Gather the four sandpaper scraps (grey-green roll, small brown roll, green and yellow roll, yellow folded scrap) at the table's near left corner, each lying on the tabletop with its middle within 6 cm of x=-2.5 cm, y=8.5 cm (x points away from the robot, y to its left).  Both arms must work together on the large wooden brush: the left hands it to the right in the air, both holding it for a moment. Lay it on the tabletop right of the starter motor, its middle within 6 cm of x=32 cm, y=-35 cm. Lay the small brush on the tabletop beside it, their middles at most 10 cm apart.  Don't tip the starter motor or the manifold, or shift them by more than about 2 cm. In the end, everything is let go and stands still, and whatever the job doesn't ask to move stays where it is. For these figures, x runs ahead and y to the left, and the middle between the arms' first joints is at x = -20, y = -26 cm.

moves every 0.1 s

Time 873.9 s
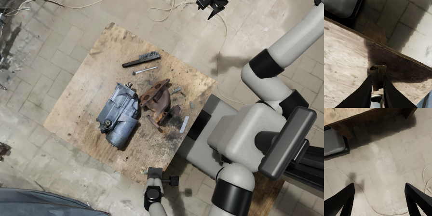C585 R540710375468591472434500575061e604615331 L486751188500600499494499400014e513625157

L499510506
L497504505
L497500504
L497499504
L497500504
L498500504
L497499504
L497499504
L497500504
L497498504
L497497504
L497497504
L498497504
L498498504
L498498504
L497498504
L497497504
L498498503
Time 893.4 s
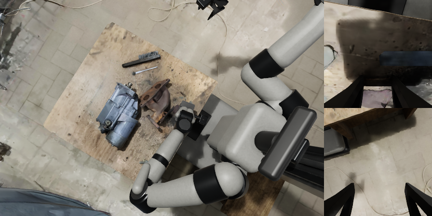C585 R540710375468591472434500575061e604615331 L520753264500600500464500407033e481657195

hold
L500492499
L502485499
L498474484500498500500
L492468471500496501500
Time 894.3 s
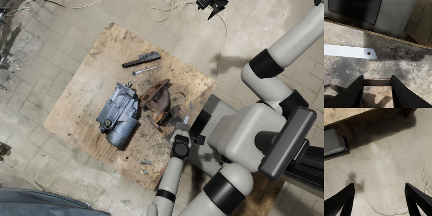C585 R540710375468591472434500575061e604615331 L513742236502600500474500403033e495634170

L458497442501490502500
L456498441500490502500
L458499444500491502500
L459499449500491502500
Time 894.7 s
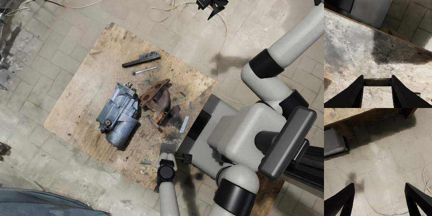C585 R540710375468591472434500575061e604615331 L498743213502600500487500401033e510625159

L464504459500493502500
L468509467500494502500
L482516481501497501500
L492521489
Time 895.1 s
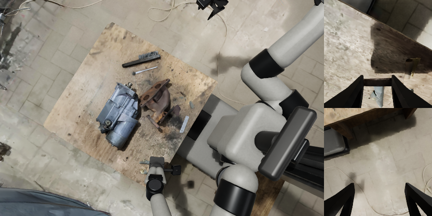C585 R540710375468591472434500575061e604615331 L487747200500600500494500400033e512624158

L497518498
L499512502
L498505501
L498502501
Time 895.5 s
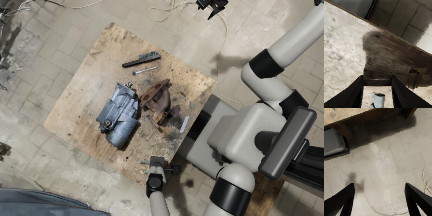C585 R540710375468591472434500575061e604615331 L488751200501600500494500400033e508627160

L497500501
L497500501
L497500501
L497500501
L498500501
hold
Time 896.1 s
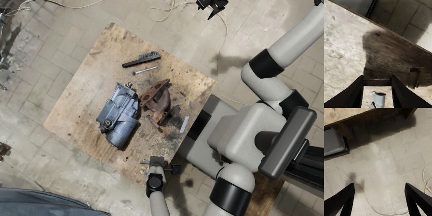C585 R540710375468591472434500575061e604615331 L487751200500600501494501400033e508627160

hold
hold
L500500500500500500516
L500500500500500500516
L500500500500500500510
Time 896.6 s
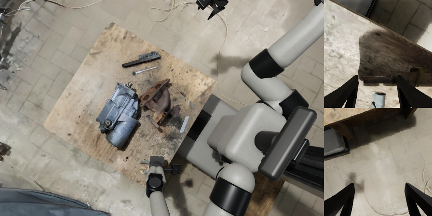C585 R540710375468591472434500575061e604615331 L487751200500600501494501400047e509626160

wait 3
L500493500
L499487500
L498470498
L497456498
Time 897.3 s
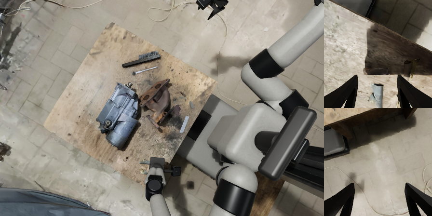C585 R540710375468591472434500575061e604615331 L487744200500600500493500400047e513624158

L485456494
L477464488
L478475485
L482482486
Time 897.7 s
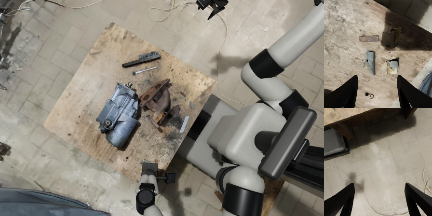C585 R540710375468591472434500575061e604615331 L480732196499600501493501400047e522620154

L489489492
L493492496
L498496499
L501497500
